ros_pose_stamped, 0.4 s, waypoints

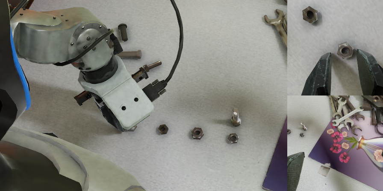R 164 -273 193, 74 34 -58, 41 -91 -2, 82. L 217 52 14, -14 -21 -97, -84 54 0, 24. Camera -64 -220 701, 40 33 -85, 38 -91 -17
right_pose: {position: {x: 0.1639, y: -0.2732, z: 0.1934}, orientation: {x: -0.870, y: -0.181, z: -0.446, w: 0.105}}
right_gripper: {position: 0.0822}
left_pose: {position: {x: 0.2173, y: 0.0520, z: 0.0142}, orientation: {x: 0.476, y: -0.870, z: 0.060, w: 0.114}}
left_gripper: {position: 0.0237}

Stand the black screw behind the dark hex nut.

right_pose: {position: {x: 0.1639, y: -0.2732, z: 0.1935}, orientation: {x: -0.870, y: -0.181, z: -0.446, w: 0.105}}
left_pose: {position: {x: 0.2448, y: 0.0654, z: 0.0445}, orientation: {x: 0.440, y: -0.896, z: 0.051, w: 0.030}}
left_gripper: {position: 0.0232}
